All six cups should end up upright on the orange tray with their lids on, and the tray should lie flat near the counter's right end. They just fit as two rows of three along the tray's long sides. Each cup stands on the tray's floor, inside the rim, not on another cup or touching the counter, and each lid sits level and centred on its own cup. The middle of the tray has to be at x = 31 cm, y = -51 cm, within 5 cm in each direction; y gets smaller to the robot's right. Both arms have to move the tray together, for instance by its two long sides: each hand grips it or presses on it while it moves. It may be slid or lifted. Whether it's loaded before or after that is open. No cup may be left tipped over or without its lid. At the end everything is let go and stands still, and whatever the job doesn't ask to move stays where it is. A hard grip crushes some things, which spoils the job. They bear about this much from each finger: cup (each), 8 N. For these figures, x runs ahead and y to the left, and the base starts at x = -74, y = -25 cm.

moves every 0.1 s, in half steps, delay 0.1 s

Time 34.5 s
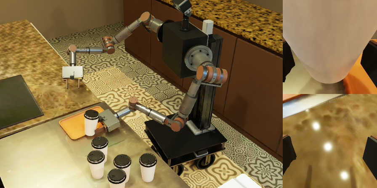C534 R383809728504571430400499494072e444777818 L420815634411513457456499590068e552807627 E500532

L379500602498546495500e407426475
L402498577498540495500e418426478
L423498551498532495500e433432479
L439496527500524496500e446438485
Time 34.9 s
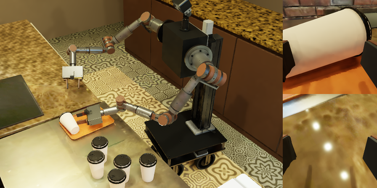C534 R383809728504571430400499494072e444777818 L400816651403516484484500599068e536794622 E500532

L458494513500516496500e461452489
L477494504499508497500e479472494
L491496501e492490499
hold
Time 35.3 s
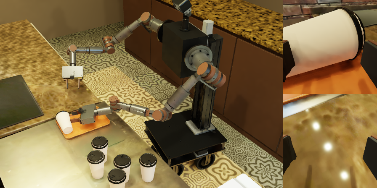C534 R383809728504571430400499494072e444777818 L392815654402519495495501600068e529785620 E500532

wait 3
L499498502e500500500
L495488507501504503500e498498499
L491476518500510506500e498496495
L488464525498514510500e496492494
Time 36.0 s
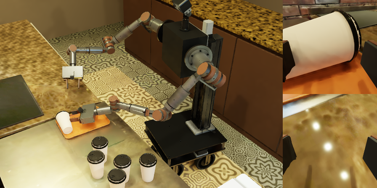C534 R383809728504571430400499494072e444777818 L391814656402518498498500600068e528785620 E500532

L485454533499518513500e494490493
L486446540497524514500e493486491
L489442548495528513500e492484488
L494444552493530512500e492482488
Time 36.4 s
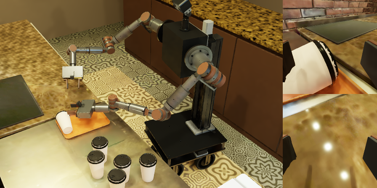C534 R383809728504571430400499494072e444777818 L388802665402508517517503598068e527782618 E500532

L500444558491534511500e490480487
L508450559490536509500e491480485
L517460561487538506500e491478485
L524474557482540501500e489476485
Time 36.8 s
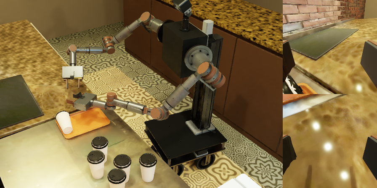C534 R383809728504571430400499494072e444777818 L390792680410504544544512589068e525777615 E500532

L532486550479538498500e490474483
L537504541474538496500e491474485
L541516527471536491500e491472485
L540526508467530485500e492472484
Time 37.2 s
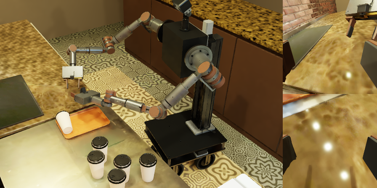C534 R383809728504571430400499494072e444777818 L397792689426516565567523571068e523772612 E500532

L543540489463526481500e492470484
L543546468461522478500e492470482
L541550446458516476500e492470482
L538548427457510474500e494470483
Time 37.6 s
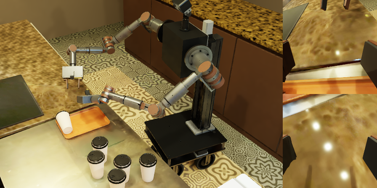C534 R383809728504571430400499494072e444777818 L409804683447551567584527546068e521765607 E500532

L535544408457504474500e493470484
L532534394456496476500e496472483
L531526381456492476500e496472483
L529514374457488478500e497472486
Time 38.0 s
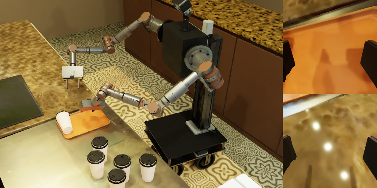C534 R383809728504571430400499494072e444777818 L416812663459578548589523539068e520760604 E500532

L528502371459484479500e497474486
L529492374460482482500e496474490
L529482380463480485500e498478488
L529476386465478486500e497478490
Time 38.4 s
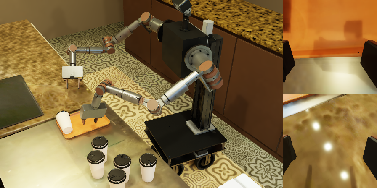C534 R383809728504571430400499494072e444777818 L423813634469594515588522543068e519754601 E500532

L528472399470478488500e499480493
L524468415475482492500e499484493
L523470427479484494500e500486494
L519476443483486495500e500488496
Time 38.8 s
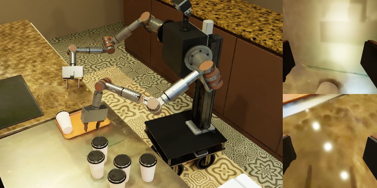C534 R383809728504571430400499494072e444777818 L430806611479597487582525552068e519750600 E500532

L513482462488490497500e499492497
L506488481494494498500e498496499
L500496494e499498502
hold
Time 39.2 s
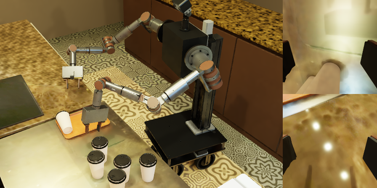C534 R383809728504571430400499494072e444777818 L432803605481596480579527555068e519749599 E500532

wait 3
B504497495
B507494490
B511491486
B514489483
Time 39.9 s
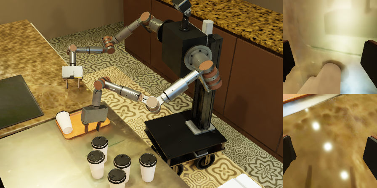C534 R382809730503571430400499495072e443777820 L430803607481596480580527554068e516749600 E500532

B515488482
B515488481
B515488481
B514488481
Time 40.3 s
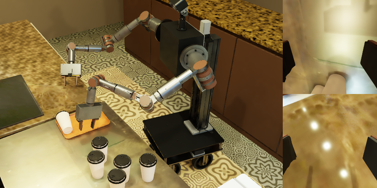C534 R377809738501571430400499498072e442777826 L421803613480596481581527552068e507749604 E500532

B514488481
B514488481
B515488481
B515488481
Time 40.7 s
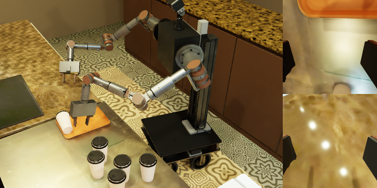C534 R372809747499571430400499501072e440777832 L412803621480596482583527549068e498749608 E500532

B515488481
B515488482
B515488482
B515488482
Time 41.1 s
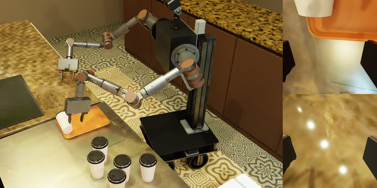C534 R368809756496571430400499505072e438777839 L403803629479596482585527546068e488749613 E500532

B515488481
B514488481
B511491486
B507494491
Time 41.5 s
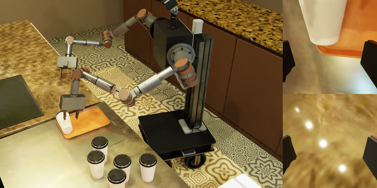C534 R364809766494571430400499508072e437777846 L394803637479596483586527543068e480749618 E500532

B504497495
hold
hold
hold
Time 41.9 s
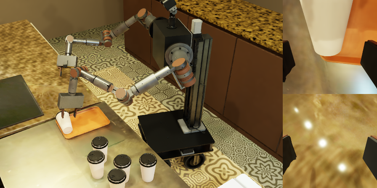C534 R362809769493571430400499510072e437777848 L391803640478596483587527542068e476749620 E500532

hold
L499508496500500502505
L497516493500500502505
L497520493
L495520493
L495520493e502518511
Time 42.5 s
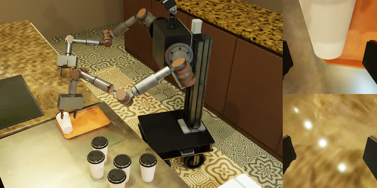C534 R362809769493571430400499510072e437777848 L390806639477596484587528542072e476751620 E500532

L495520493e501520513
L497522497
L497520493500498500500
L497520495
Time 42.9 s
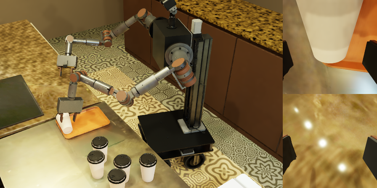C534 R362809769493571430400499510072e437777848 L390811637477596483586528542072e477754621 E500532

L497520497
L497516497
L497514497
L498514498
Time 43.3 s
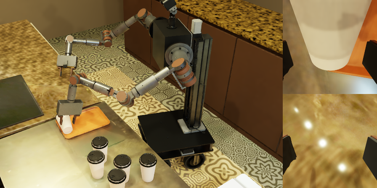C534 R362809769493571430400499510072e437777848 L389814636477596483586528543072e477755622 E500532

L498514498
L497512497e501512513
L498510500e501512513
L500512502
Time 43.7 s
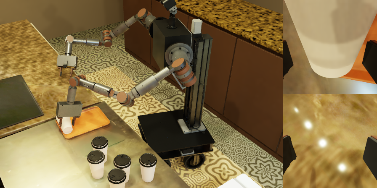C534 R362809769493571430400499510072e437777848 L388817636477596483586528542072e477756623 E500532

L498510498
L498508498
L498508500
L498506500
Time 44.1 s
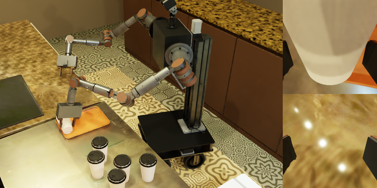C534 R362809769493571430400499510072e437777848 L388819635477596483586528543072e477757624 E500532

L500504498
L500504500
L498506500
L498506498
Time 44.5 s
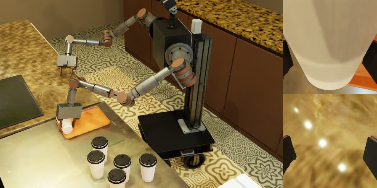C534 R362809769493571430400499510072e437777848 L388820635477596483586528543072e477758624 E500532

L500506500
L500504500e502510511
L498504498e502510511
L498506502
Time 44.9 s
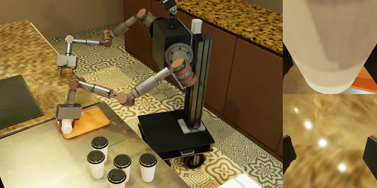C534 R362809769493571430400499510072e437777848 L387821635477596483586528542072e477759625 E500532

L500506500
L500506500
L498506500
hold
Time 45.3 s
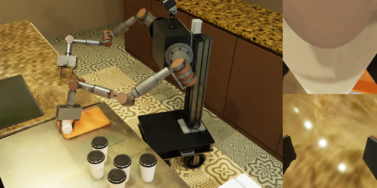C534 R362809769493571430400499510072e437777848 L387822635477596483586528543072e478759625 E500532

hold
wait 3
L500500498500500500494
L500500498500500500494
hold
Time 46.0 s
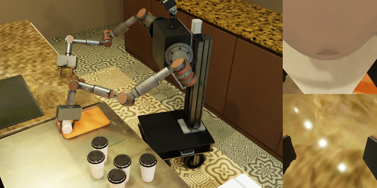C534 R362809769493571430400499510072e437777848 L387822635477596483586528543068e478759625 E500532

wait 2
L500490500504500501500
L500478502509500504500
L500474502517500508500
L500474498521500509500
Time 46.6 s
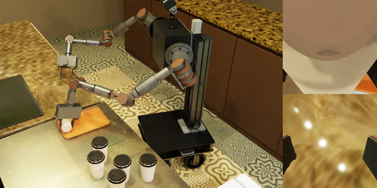C534 R362809769493571430400499510072e437777848 L386819636475596488586528543068e478760623 E500532

L501476496523498509500
L500474500524500510500
L498474500522500511500
L498474498522498511500
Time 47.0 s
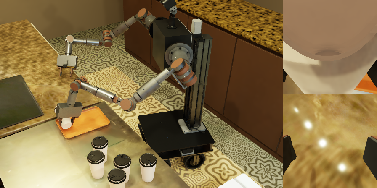C534 R362809769493571430400499510072e437777848 L386812636467594507583526549068e483763614 E500532

L500476498523500509500
L500476498523500509500
L500486498513498505500
hold
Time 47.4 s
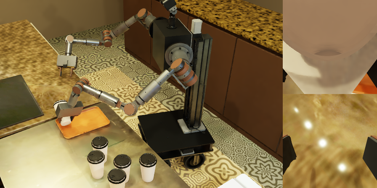C534 R362809769493571430400499510072e437777848 L386808636461590519582524553068e487766609 E500532

hold
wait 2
L499500504502502500500e502502498
L496500516503504503500e502504498
L493500531508508508500e505506497
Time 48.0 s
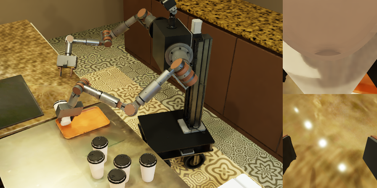C534 R362809769493571430400499510072e437777848 L386808637460589522582524552068e488767608 E500532

L489502547514512511500e508510494
L489500559516516512500e508510494
L490496570519518515500e508510494
L490490580525516518500e512514491
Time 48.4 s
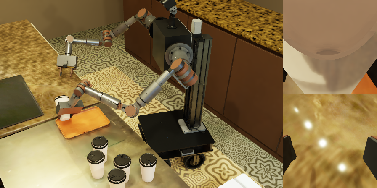C534 R362809769493571430400499510072e437777848 L383807649455582536585526547068e489768607 E500532

L493486585526516520500e514516491
L494478587530516523500e514516491
L496472587532514524500e515516489
L500466582534510522500e517516489
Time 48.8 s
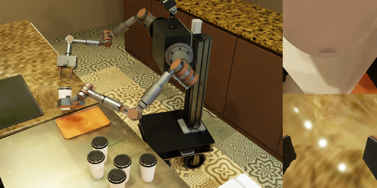C534 R362809769493571430400499510072e437777848 L381801671447560561585532542068e493772605 E500532

L499460574536506523500e517518489
L500458562538502523500e519520488
L501458548538496521500e522520486
L501460531537490517500e522518486
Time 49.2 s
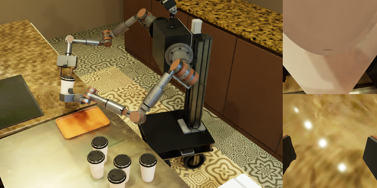C534 R362809769493571430400499510072e437777848 L380790685440528574579534551068e496776603 E500532

L498466516534484514500e522518486
L494474501532480511500e521518488
L493488486529476507500e521518488
L491502469529472500500e523516489
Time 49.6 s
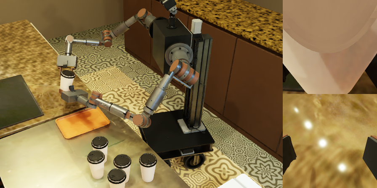C534 R362809769493571430400499510072e437777848 L379784686428506569568527568068e500779600 E500532

L494518462523470497500e521516488
L495532452520468492500e521514488
L499546449515468489500e523516491
L504558446511468486500e521514490
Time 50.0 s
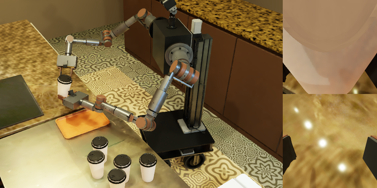C534 R362809769493571430400499510072e437777848 L377788676413497550549512586068e505782598 E500532

L510564447508470483500e519510490
L514570450504474482500e516510491
L517568455504476482500e516508493
L520564459500478482500e513508495
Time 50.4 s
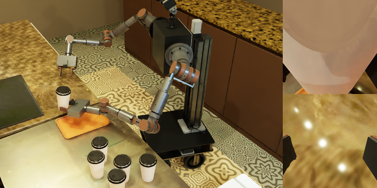C534 R362809769493571430400499510072e437777848 L379802664404506529529502596067e509785596 E500532

L522558466500482484500e512506494
L520548474501486488500e510504494
L514536483498492489500e507504497
L509520490499496494500e505502497
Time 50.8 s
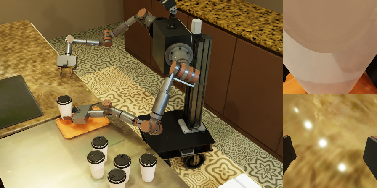C534 R362809769493571430400499510072e437777848 L384815657403519516516501599067e511786595 E500532

L503506495e502500498
hold
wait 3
L490514500e499510512
L475546500e498528534
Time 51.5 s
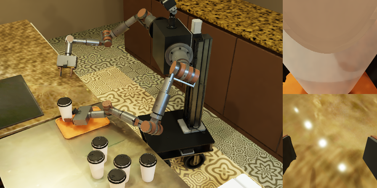C534 R362809769493571430400499510072e437777848 L383817655403519515515500599067e512787596 E500532

L477556501e499530539
L491530502e499514520
L498504502
hold
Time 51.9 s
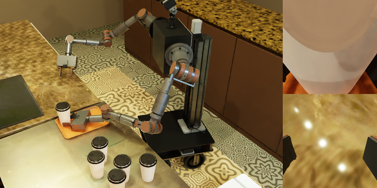C534 R362809769493571430400499510072e437777848 L380824655403520515515500599067e512791600 E500532

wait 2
L500498500500500500505
L502496500500500500505
L513494497
L524492495
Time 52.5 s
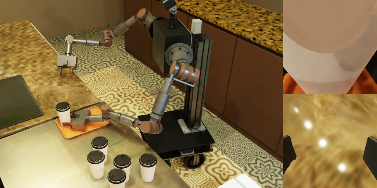C534 R362809769493571430400499510072e437777848 L381823656403519515515500599072e512791600 E500532

L524490495
L521488497
L521486497
L521484497
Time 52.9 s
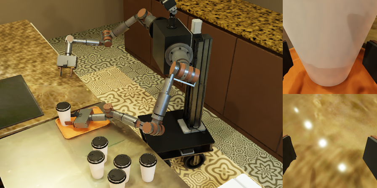C534 R362809769493571430400499510072e437777848 L386820655403519515515500599072e514789596 E500532

L519482496
L519484496
L521484497
L519484496
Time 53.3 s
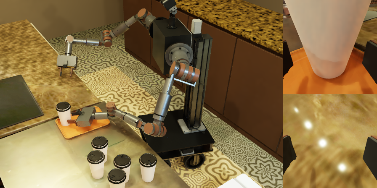C534 R362809769493571430400499510072e437777848 L390816655403519515515500599072e516788592 E500532

L519484496
L521482497
L519484498
L519484498
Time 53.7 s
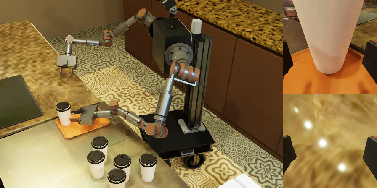C534 R362809769493571430400499510072e437777848 L395812654403519515515500599072e518785588 E500532

L513490499
hold
hold
hold
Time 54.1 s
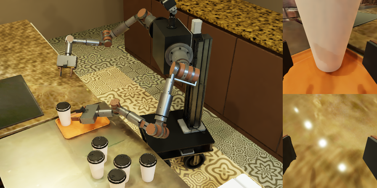C534 R362809769493571430400499510072e437777848 L396811654403519515515500599072e520785587 E500532

B498502505
B494505511
B491508514
B488510518
B486511520
B486512520
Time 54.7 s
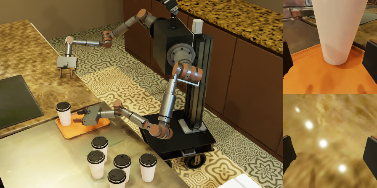C534 R365809762495571430400499507072e437777843 L402811647403519512513500599072e527785584 E500532

B486512520
B486512520
B486512520
B486512520
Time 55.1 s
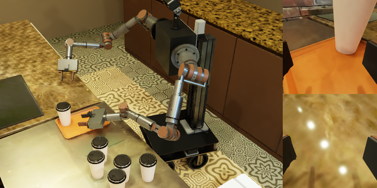C534 R369809752497571430400499503072e438777836 L410811639402519509509500600072e537785580 E500532

B486512520
B486512520
B486511521
B486511520
